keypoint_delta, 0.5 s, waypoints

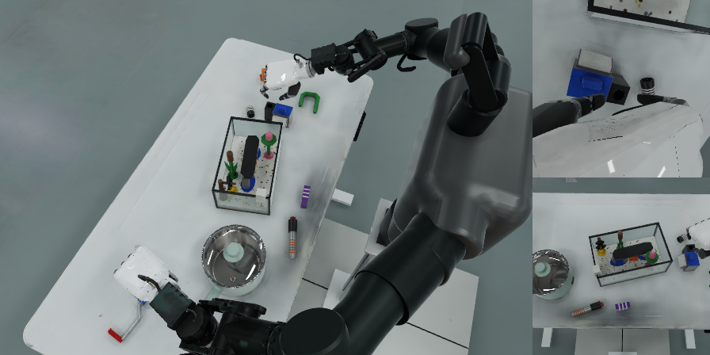R 24 870 797, -21 98 -2, -98 -21 0, 33, tips -30 97 192, -31 164 205, -32 117 142, -51 122 141, -69 129 139. L -240 801 258, -10 90 42, -76 -34 55, 46, tips 11 91 200, 12 166 210, 20 115 147, 38 118 146, 56 125 146. Camera 1002, 0 86 51, 100 0 0

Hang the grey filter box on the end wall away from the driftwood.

R504507506512502498498501500t500501500i500499500 L500500500497499503504502498t500500500
